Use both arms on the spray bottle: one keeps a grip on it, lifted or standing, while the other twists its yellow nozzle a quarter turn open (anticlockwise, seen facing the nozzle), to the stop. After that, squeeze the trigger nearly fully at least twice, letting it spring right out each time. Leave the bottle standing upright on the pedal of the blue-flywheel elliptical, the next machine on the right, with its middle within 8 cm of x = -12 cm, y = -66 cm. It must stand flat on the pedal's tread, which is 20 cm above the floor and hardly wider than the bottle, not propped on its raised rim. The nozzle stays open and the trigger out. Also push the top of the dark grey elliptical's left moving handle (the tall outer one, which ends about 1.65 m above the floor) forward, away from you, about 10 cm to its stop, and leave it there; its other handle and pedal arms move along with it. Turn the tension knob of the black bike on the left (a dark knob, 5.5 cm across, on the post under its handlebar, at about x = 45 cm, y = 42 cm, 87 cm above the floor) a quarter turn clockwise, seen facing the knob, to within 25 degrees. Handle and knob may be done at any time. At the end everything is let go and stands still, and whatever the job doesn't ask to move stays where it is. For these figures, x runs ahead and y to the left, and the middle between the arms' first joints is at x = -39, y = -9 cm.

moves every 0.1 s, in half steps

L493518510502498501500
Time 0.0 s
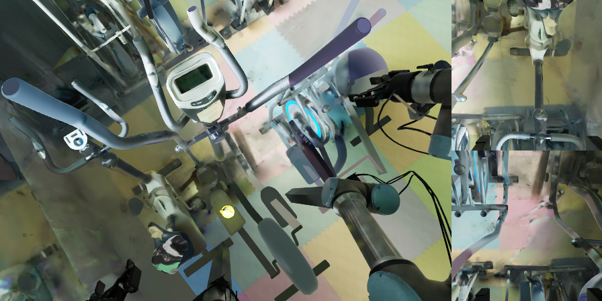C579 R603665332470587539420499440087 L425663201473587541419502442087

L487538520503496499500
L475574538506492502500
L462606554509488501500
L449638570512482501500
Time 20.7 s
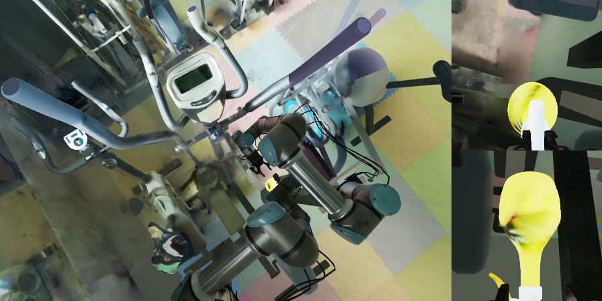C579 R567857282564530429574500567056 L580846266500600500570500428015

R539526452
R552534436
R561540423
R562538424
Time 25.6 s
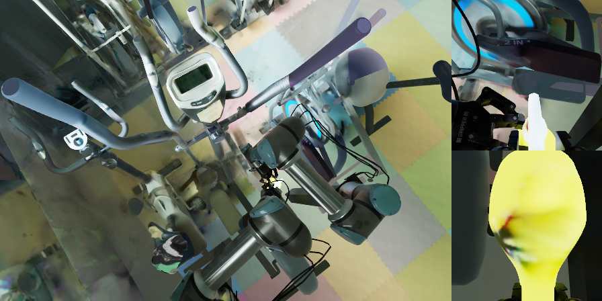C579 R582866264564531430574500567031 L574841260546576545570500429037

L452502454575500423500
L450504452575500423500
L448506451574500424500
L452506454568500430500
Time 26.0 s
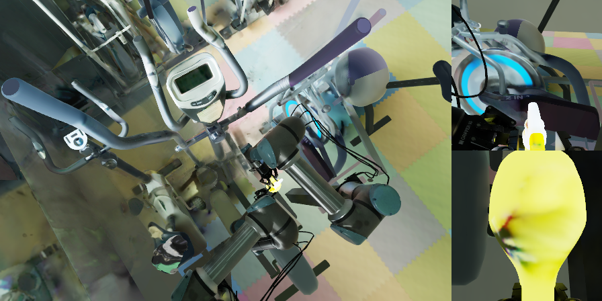C579 R582866264564531430574500567031 L570841256564545562570500428037

L452508456565500435500
L460506462553500446500
L468506469543500457500
L477504477529500471500
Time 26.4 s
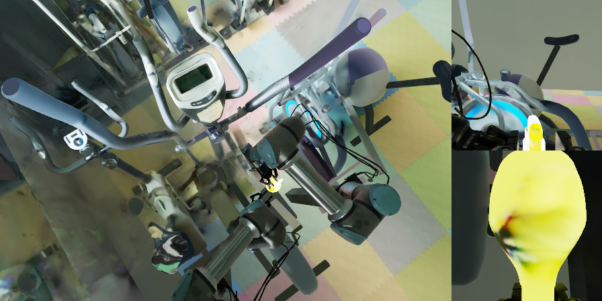C579 R582866264564531430574500567031 L565842251571508569570500428037

L486502486518500483500
L491500492511500491500
L495500497505500496500
hold
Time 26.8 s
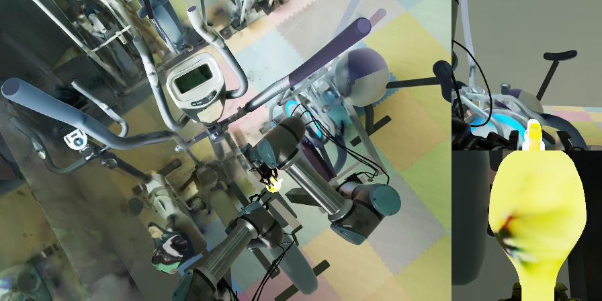C579 R582866264564531430574500567031 L563843250572501570570500428037

hold
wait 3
L508502510
L518504517
L535506530500498500500
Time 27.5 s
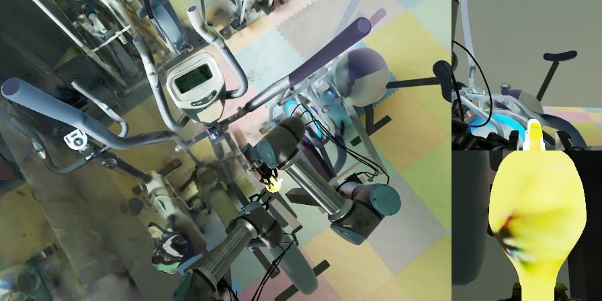C579 R582866264564531430574500567031 L564843250572500570570500428037

L547508541
L553506547
L553504547
L544502539
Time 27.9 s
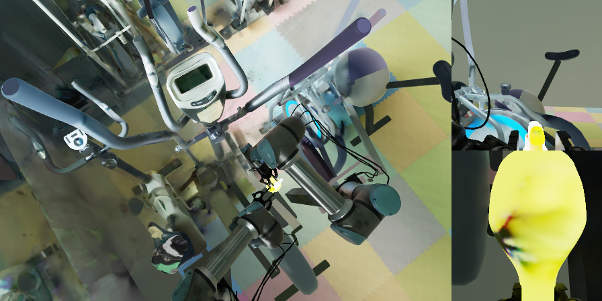C579 R582866264564531430574500567031 L568844255571500570570500429037

L533500529
L523498520500500500462
L514498512500500500462
L510496507500500500462
